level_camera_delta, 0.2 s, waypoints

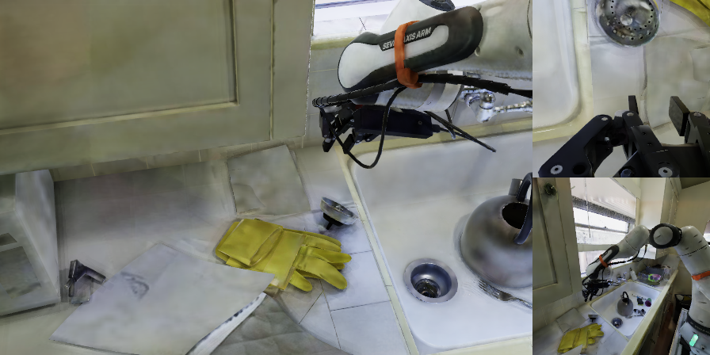R 128 803 814, -33 94 7, -93 -31 -19, 36. Camera 937, 0 74 67, 100 0 0

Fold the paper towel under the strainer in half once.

R501498496500498502501
